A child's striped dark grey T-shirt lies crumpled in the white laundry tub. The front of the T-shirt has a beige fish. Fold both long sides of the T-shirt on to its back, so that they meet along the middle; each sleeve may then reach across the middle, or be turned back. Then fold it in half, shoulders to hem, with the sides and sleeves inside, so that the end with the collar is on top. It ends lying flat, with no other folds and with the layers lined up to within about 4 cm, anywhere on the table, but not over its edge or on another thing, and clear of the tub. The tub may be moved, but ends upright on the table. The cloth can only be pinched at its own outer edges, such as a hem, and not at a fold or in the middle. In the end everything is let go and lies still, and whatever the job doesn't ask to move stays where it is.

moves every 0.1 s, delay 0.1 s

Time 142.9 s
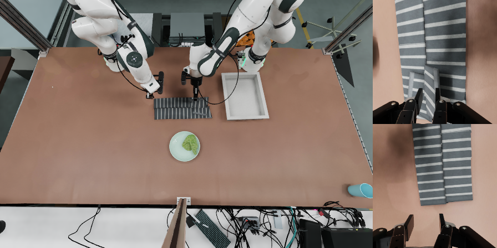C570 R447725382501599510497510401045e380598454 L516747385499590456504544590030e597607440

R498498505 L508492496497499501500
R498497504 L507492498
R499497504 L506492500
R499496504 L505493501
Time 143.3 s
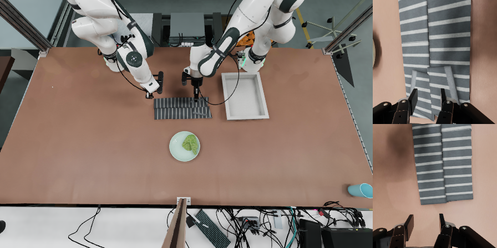C570 R447725383500600510497510401045e379598454 L517746384499589454503546589040e597606440

R499496503 L504495501
R499496503 L502497501
R499498502
R500499501
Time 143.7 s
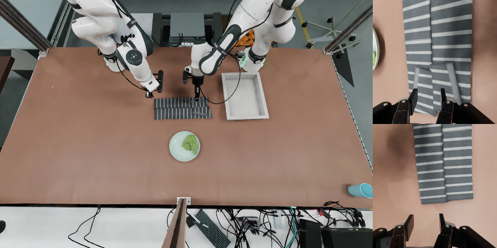C570 R446724383500600509497509400045e379597456 L518744384499588453502547588040e599605442

R508500501501501500485 L502491498508500500500
R517501502501500500485 L505479495516500499500
R527502502500503500485 L512466493522501499500
R535503501500506500500 L517456489522502500500
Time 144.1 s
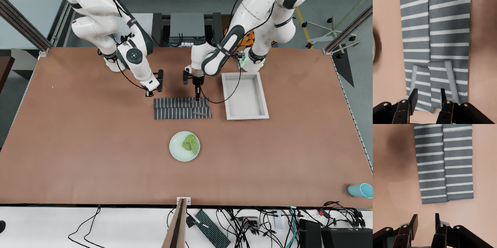C570 R447724384500600508497508400031e379597457 L520742385500592461501539592040e601604443

R537505499500507500500 L518457489518502501500
R540508497500510500500 L523461496514502500500
R541512496500513501500 L525465503513502499500
R544514496500516501500 L527467508511503499500
